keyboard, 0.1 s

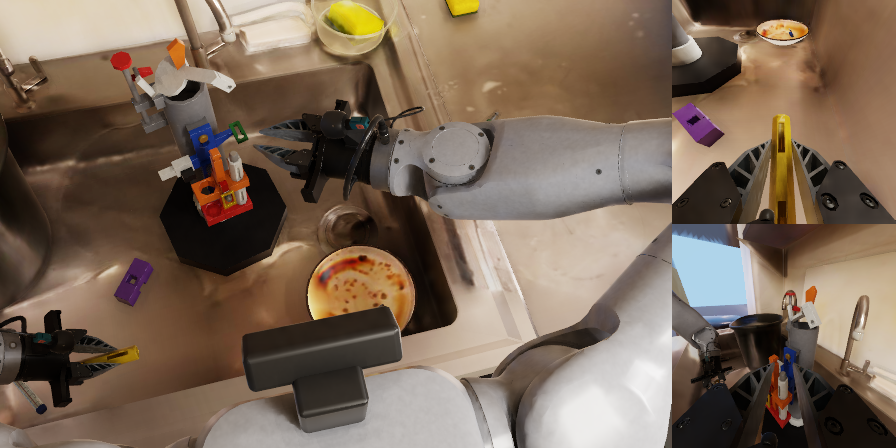R -91 755 487, -93 19 31, 31 1 95, 21. L -349 1064 286, 67 71 20, 29 -1 -96, 22. Camera 1115, 0 90 44, 100 0 0

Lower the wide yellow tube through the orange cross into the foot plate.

R> x1 L> d10 r3 w7 i2 e1 j1 x22
